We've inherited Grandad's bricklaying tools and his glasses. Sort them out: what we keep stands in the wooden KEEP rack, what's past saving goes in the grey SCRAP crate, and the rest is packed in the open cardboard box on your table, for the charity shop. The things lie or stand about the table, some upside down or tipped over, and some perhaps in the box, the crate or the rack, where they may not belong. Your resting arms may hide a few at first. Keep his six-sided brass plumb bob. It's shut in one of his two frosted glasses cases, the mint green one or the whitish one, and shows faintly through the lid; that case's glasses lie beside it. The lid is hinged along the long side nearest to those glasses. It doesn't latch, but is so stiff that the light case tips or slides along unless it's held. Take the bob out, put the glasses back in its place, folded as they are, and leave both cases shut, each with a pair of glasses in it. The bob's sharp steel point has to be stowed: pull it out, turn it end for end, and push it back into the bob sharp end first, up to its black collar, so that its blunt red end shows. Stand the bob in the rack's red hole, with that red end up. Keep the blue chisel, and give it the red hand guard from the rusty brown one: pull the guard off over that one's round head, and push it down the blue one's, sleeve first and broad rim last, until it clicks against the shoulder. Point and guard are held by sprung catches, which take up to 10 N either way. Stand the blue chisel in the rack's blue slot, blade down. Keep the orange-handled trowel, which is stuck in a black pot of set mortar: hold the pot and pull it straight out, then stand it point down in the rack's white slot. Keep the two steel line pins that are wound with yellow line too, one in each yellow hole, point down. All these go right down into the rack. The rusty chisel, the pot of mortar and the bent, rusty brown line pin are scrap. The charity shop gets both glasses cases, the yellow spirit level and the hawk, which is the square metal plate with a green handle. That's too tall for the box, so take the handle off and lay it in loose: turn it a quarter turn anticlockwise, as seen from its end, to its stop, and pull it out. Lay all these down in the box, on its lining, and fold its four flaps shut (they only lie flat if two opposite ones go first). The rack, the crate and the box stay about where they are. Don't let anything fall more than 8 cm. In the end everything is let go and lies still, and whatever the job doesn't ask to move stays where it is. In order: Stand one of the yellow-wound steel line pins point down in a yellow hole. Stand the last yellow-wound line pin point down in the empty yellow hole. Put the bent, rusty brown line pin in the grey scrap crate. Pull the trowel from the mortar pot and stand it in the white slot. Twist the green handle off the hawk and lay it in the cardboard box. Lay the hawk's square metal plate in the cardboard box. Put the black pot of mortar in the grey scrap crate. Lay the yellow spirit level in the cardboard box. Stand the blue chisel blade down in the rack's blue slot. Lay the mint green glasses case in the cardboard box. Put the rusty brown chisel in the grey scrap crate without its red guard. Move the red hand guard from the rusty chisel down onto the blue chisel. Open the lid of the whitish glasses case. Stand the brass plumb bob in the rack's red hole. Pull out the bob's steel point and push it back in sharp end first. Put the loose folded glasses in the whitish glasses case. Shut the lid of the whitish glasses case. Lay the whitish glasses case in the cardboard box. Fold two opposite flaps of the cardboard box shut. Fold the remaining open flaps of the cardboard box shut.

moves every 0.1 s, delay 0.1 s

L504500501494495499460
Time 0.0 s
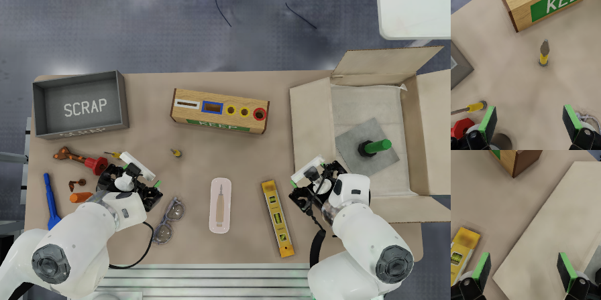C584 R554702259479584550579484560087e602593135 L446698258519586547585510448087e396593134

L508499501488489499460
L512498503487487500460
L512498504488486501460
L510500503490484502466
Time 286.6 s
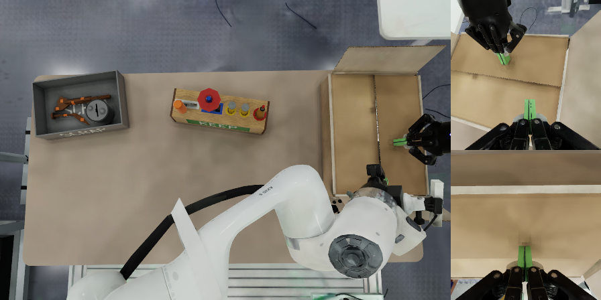C584 R616695279459591505494502400007e612599167 L594673250554577533522525406000e450629184

R499477526504499495540 L489477468502495503500
R501487530504500495540 L493493473501496502500
R501490521503500497540 L496495484
R500487519503500497540 L495495478501498501500
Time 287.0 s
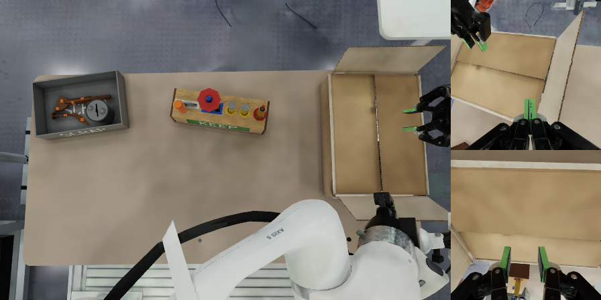C584 R616684292465593511495510401048e612601170 L590662236548578539528528408000e446618175

R501486524504500496538 L493501472501497501500
R499483533506499496529 L493502463501496501500e493483477
R499490521503499498520 L495498476501497501500e496488482
R502491520503500497511 L497511486
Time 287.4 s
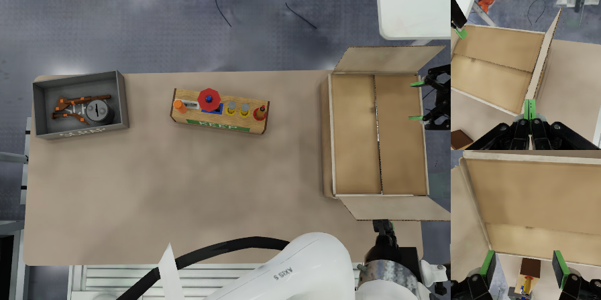C584 R615679301468593517496517401080e612602173 L588662225546578542532530410000e444613170

R501486525504500496500 L499524489500499501500
R498482533505500495500 L500528484501498501500
R499490521503500497500 L501514487
R501491521503500497500 L502514501
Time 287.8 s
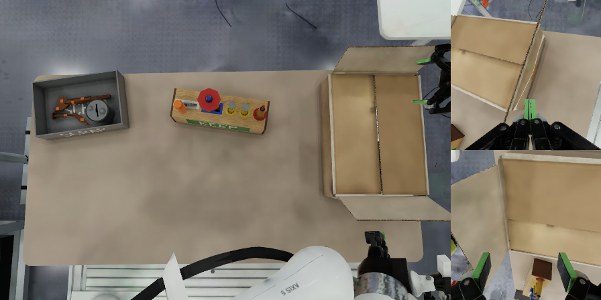C584 R615673312473594522497523403087e613605179 L588671220544579543533531411000e444612167

R501488527505499496500 L502520512
R499484535505499495500 L505528513
R499492522503500497500 L505517506
R500508512 L503498515
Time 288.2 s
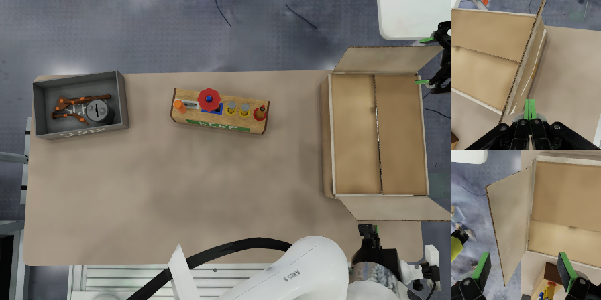C584 R615668324478593529499529404087e613610185 L588680224543579544534531411000e446615170

R499521509501500498500 L502486527
R498521511 L502490527
R498521507 L504497525
R499521501 L504498526
